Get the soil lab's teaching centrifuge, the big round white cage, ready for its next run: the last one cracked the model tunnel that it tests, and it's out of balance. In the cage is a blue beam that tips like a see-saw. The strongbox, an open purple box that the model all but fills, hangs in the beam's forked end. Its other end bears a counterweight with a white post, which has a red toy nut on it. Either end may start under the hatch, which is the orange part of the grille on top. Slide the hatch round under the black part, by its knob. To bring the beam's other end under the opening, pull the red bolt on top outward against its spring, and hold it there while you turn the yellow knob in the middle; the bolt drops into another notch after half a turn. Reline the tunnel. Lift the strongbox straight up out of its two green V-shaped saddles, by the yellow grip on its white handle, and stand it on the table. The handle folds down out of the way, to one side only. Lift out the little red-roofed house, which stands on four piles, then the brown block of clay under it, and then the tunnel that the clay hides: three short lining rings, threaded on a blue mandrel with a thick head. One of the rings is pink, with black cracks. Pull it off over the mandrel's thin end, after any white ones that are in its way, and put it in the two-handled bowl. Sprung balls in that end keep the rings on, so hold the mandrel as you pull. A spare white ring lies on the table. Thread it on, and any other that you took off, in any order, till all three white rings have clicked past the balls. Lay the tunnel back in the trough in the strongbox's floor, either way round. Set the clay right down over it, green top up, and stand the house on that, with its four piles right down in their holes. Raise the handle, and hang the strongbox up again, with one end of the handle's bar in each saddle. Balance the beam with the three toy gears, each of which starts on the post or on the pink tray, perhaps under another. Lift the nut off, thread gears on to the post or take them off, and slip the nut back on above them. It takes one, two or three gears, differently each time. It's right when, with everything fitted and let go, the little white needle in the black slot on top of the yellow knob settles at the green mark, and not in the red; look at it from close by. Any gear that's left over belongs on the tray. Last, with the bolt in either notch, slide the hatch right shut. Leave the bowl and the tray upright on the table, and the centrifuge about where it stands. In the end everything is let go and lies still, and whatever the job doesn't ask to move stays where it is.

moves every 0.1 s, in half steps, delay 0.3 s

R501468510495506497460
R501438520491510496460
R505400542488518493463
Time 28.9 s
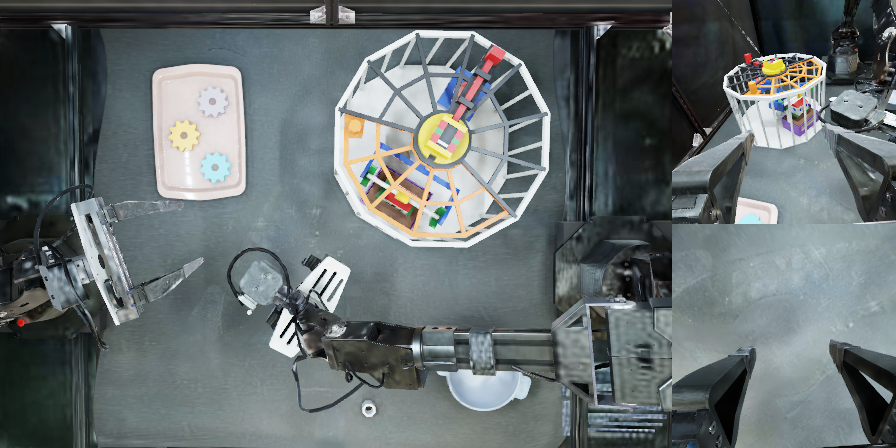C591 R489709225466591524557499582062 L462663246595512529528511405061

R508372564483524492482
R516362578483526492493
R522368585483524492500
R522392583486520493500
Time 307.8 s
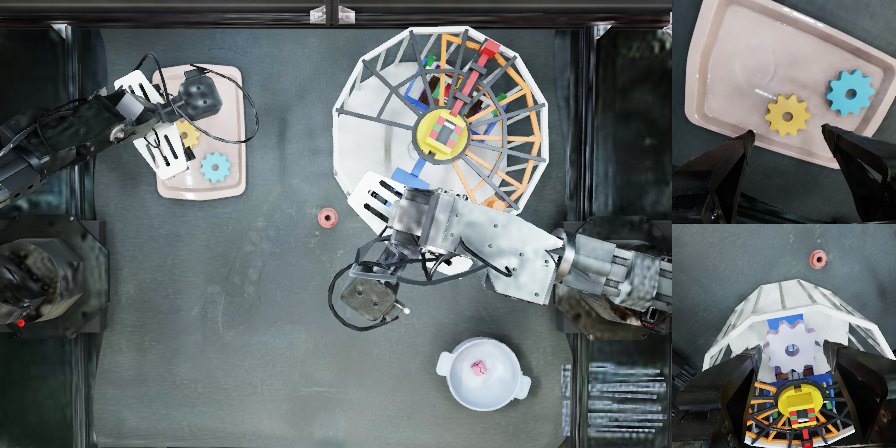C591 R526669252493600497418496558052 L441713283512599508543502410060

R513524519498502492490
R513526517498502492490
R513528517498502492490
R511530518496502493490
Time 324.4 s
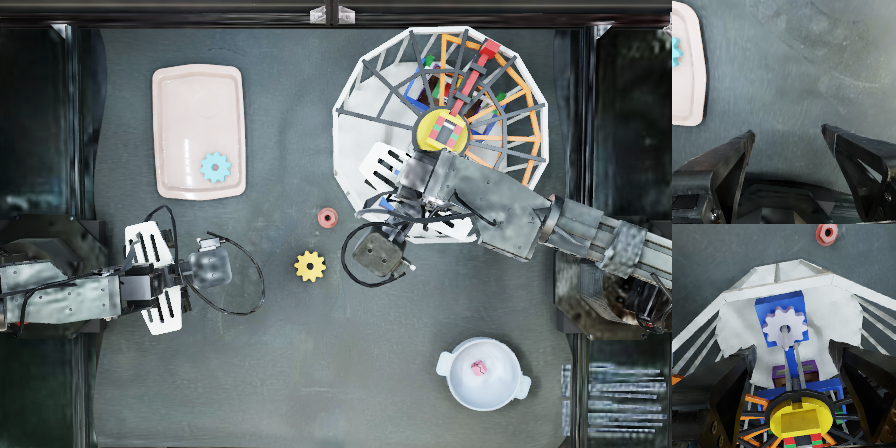C591 R529681260495600496419498558061 L444704230510599502523500403060

R441496447499502502500
R435504442
R452502457
R451506455
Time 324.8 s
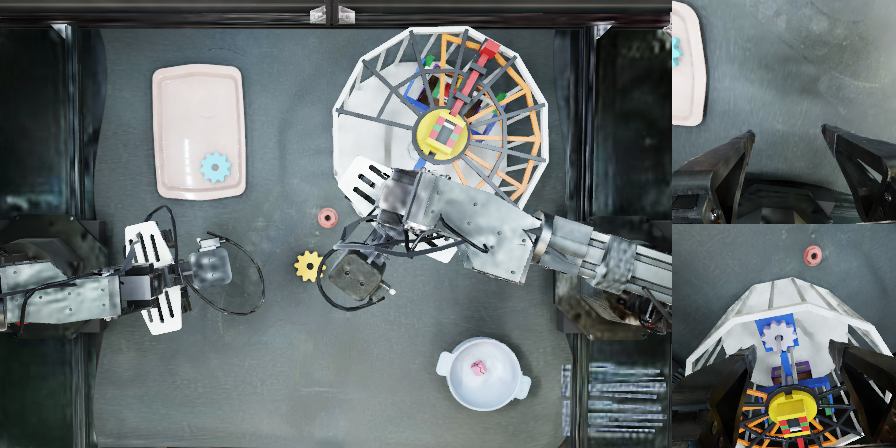C591 R522673253494600496420498560061 L444704230510599502523500403060

R446510452499502502500
R438512444
R453508456499502502500
R459520461
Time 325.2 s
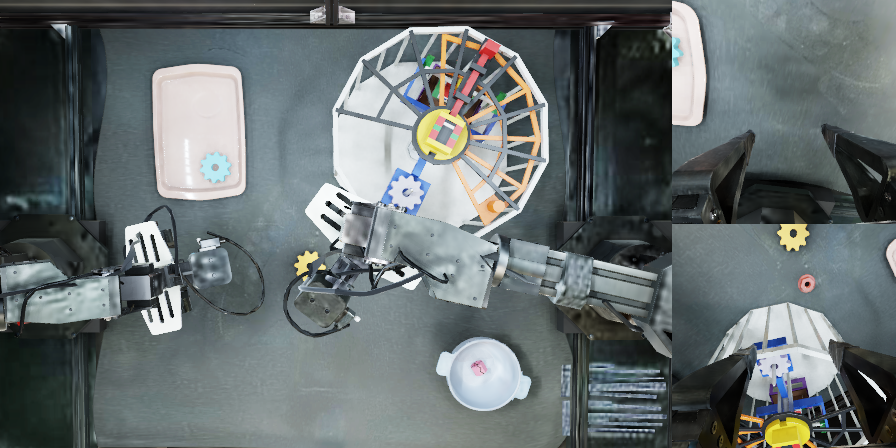C591 R514674247494600496420498560061 L444704230510599502523500403060

R457536464499502504500
R452548457499502504500
R462532464
R472540472499502504500
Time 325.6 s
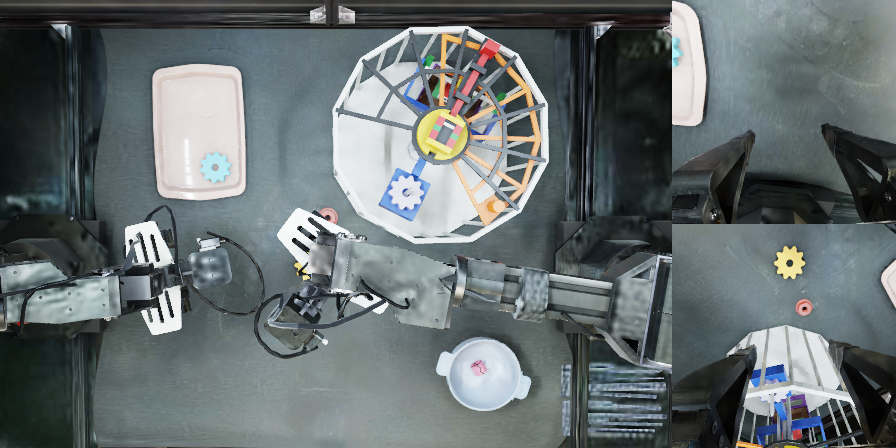C591 R505679239494600495422499562061 L444704230510599502523500403060

R478554481
R480570480
R489560480
R491558480500502500500
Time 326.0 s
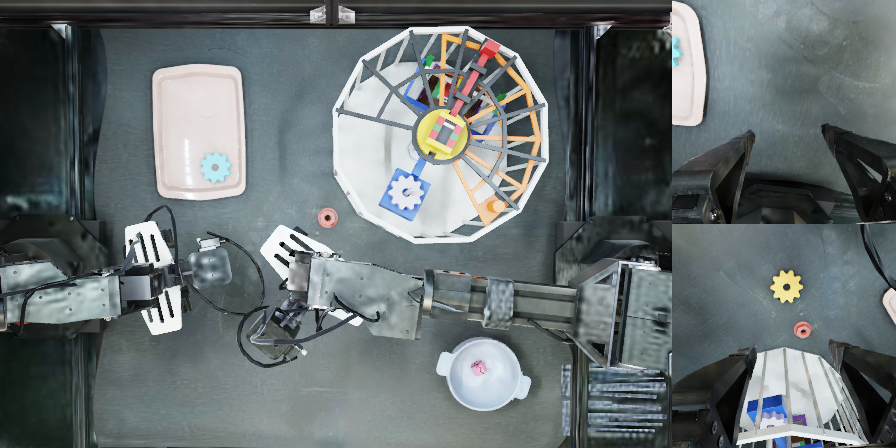C591 R499687234492600494423498563061 L444704230510599502523500403060

R493556481
R494556483
R494546485
R496538486
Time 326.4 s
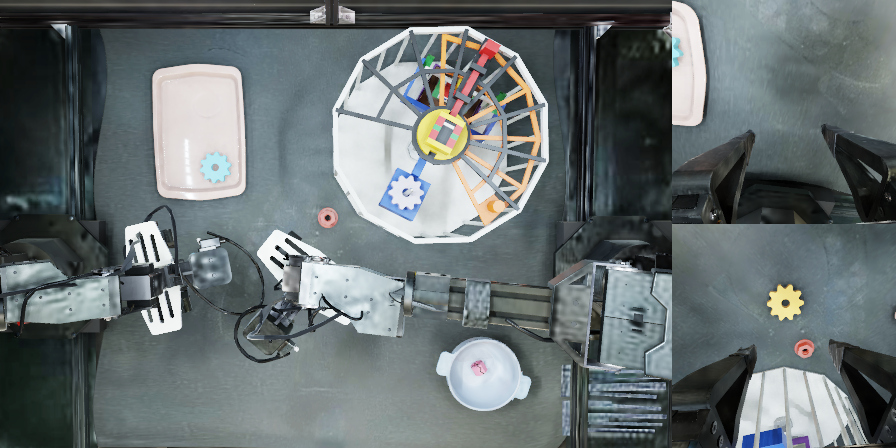C591 R496698232492600494423497564061 L444704230510599502523500403060

R497528488501502502500
R499524490
R500520492
R500518494
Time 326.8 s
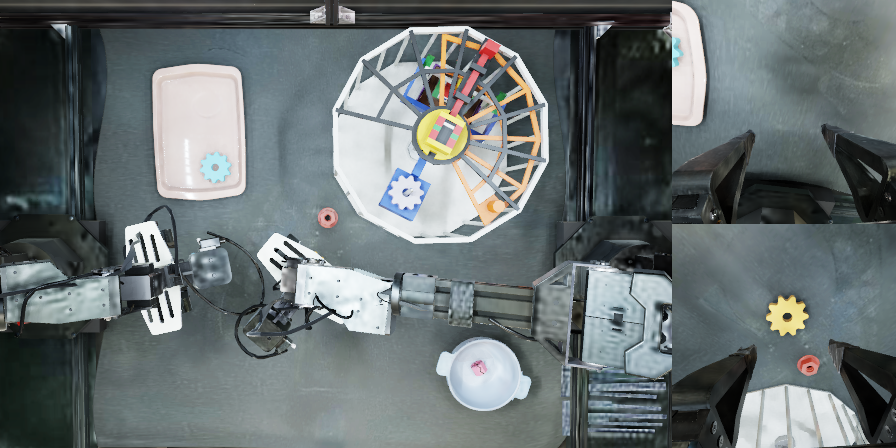C591 R495706230492600494424498565061 L444704230510599502523500403060

R500516494
R502516491
R502516491
R502508491
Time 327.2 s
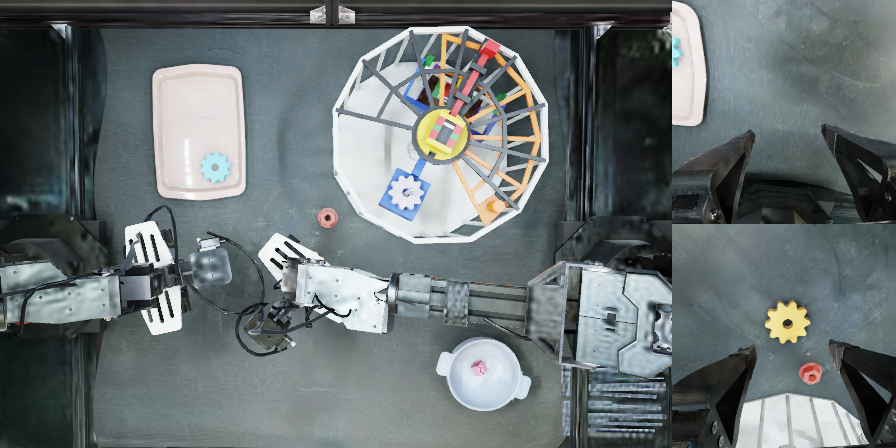C591 R495710230491599494425497566061 L444704230510599502523500403060

R502504493
R500500494
R502500493
R502500493
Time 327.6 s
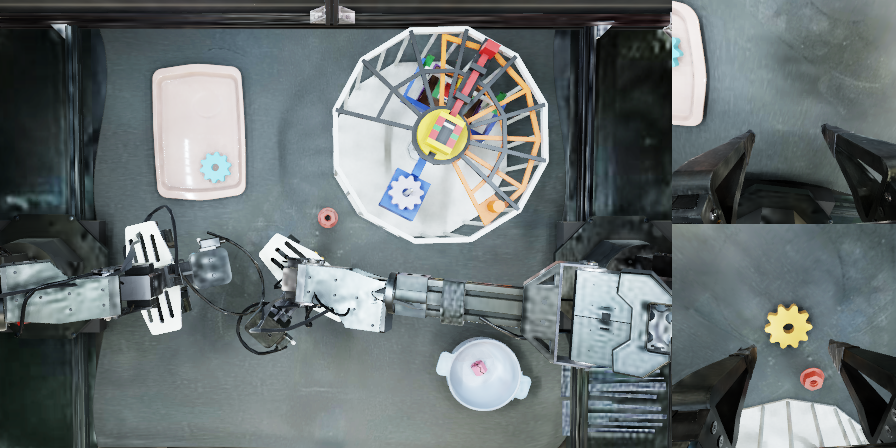C591 R495713230491599494425497566061 L444704230510599502523500403060

R500498494
R500496494
R499496496
hold
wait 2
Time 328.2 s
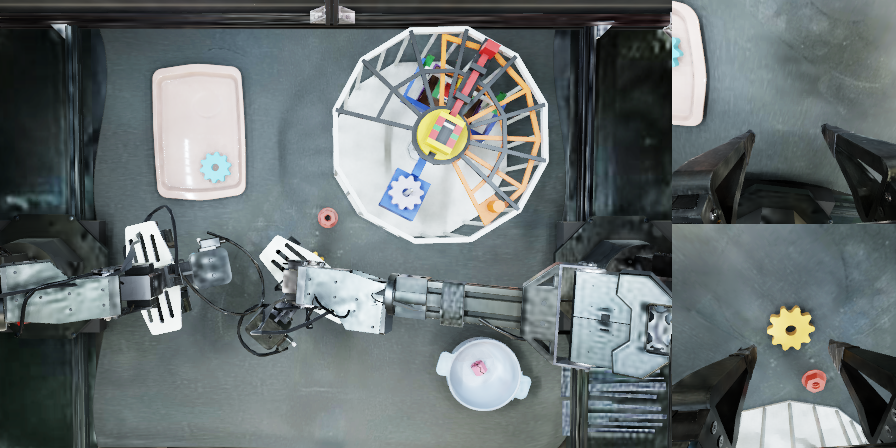C591 R495713229491599494424497565061 L444704230510599502523500403060

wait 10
R498514501498498501500
R498526501
R497532503499498498500
R499538504
R501540504
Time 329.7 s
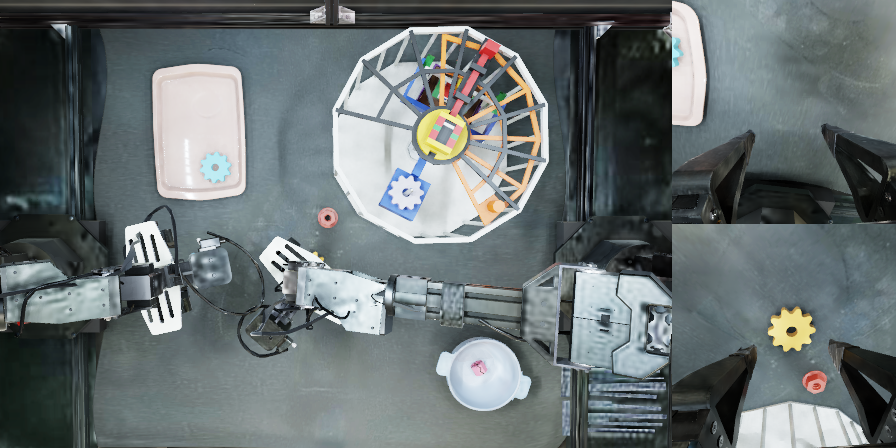C591 R495713228491599494424497565061 L444704230510599502523500403060

R499532504
R501532504
R501536504501498496500
R503538505500498494500
